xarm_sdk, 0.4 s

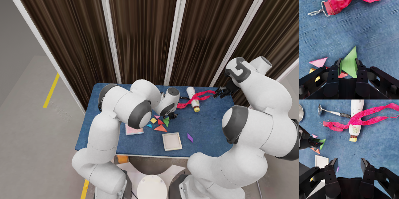R 505 -385 269, 0 35 -94, 28 -90 -33, 50. L 447 -79 33, 0 0 -100, -30 -95 0, 29. Camera -127 35 1111, 56 2 -83, 7 -100 2
right.set_servo_cartesian([504.5, -384.9, 269.5, -160.4, -5.4, 15.4])
right.set_gripper_position(504)
left.set_servo_cartesian([447.2, -79.4, 33.5, -180.0, 0.2, -17.7])
left.set_gripper_position(291)

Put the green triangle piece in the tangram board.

right.set_servo_cartesian([504.6, -385.0, 269.4, -160.3, -5.3, 15.4])
left.set_servo_cartesian([440.8, -78.4, 33.8, -180.1, -0.4, -13.6])
left.set_gripper_position(550)
